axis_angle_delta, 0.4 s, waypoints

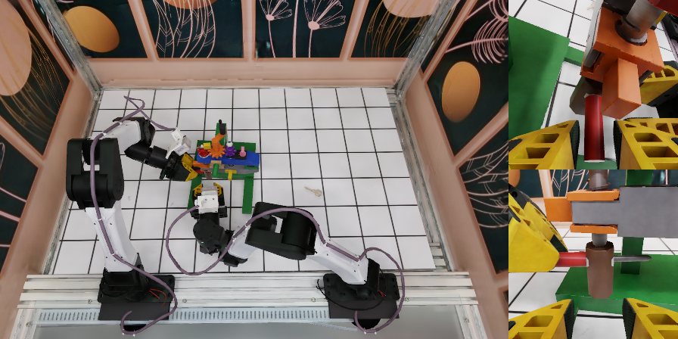R 275 121 83, 100 9 -2, 9 -100 -2, 34. L 318 163 105, -15 -87 -46, -92 -5 38, 24. Camera -167 -5 967, 49 -1 -87, -1 -100 1

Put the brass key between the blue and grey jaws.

right position: -0.5 -0.4 0.1; rotation: -0.85 0.23 0.48 2.3; gripper: 3.5
left position: 0.0 2.2 1.7; rotation: 0.41 0.12 0.90 1.6; gripper: 2.3
